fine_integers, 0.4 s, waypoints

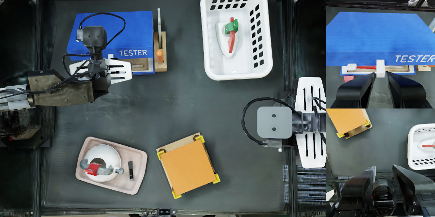R -4 -226 338, 0 25 -97, 100 1 0, 30. L 156 152 153, 47 -3 -88, 2 -100 5, 15. Camera 0 -2 857, 4 1 -100, 0 -100 -1
-447,-22586,33829,-20793,-20946,-2704,2957,15608,15224,15270,30093,548,7479,1496

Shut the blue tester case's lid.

-432,-22583,33836,-20803,-20952,-2716,2954,12877,15490,7856,30319,349,7922,742
